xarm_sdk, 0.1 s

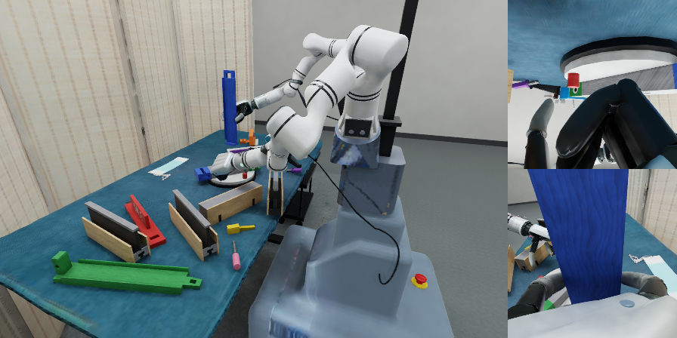R 550 -175 211, 10 95 -30, 99 -13 -8, 60, tips -4 86 133, -14 136 153, -15 87 76, -34 79 72, -51 80 66. L 425 65 73, 3 -86 -51, 100 4 -1, 95, tips 6 68 144, 16 153 150, 21 87 84, 37 78 73, 54 80 67. Camera 1 906 486, 34 -85 -40, -93 -37 -1
right.set_servo_cartesian([550.3, -174.6, 211.5, -164.5, -71.7, 67.7])
right.set_gripper_position(493)
right.move_thumb(-4.3, 85.5, 133.2)
right.move_index(-13.7, 136.0, 152.9)
right.move_middle(-15.4, 86.8, 76.4)
right.move_ring(-34.2, 78.7, 72.5)
right.move_little(-51.4, 80.2, 66.2)
left.set_servo_cartesian([425.2, 64.9, 73.3, -179.3, 59.2, 92.7])
left.set_gripper_position(775)
left.move_thumb(6.0, 67.6, 143.8)
left.move_index(16.4, 153.2, 150.0)
left.move_middle(21.2, 86.7, 83.7)
left.move_ring(37.0, 77.7, 72.6)
left.move_little(54.3, 80.3, 67.3)

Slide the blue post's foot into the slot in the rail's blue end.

right.set_servo_cartesian([550.3, -174.7, 211.4, -164.4, -71.7, 67.5])
right.set_gripper_position(121)
right.move_thumb(-4.3, 85.0, 133.7)
right.move_index(-13.8, 135.5, 152.9)
left.set_servo_cartesian([425.7, 55.8, 87.0, -183.3, 53.1, 82.8])
left.set_gripper_position(821)
left.move_thumb(5.9, 68.4, 143.4)
left.move_index(16.5, 152.6, 150.2)
left.move_ring(37.0, 77.7, 72.5)
